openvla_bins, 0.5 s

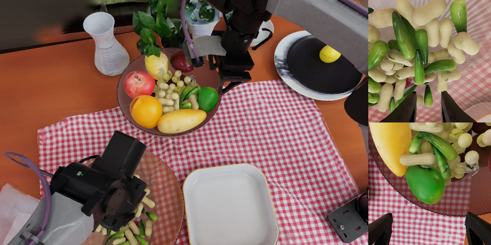R 78 -103 632, -24 56 79, -20 -83 53, 69. L -120 173 604, 5 34 94, 51 -82 27, 23. Camera 698, 0 -42 -91

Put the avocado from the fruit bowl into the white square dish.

122 137 145 119 135 126 195 128 128 128 128 128 128 61
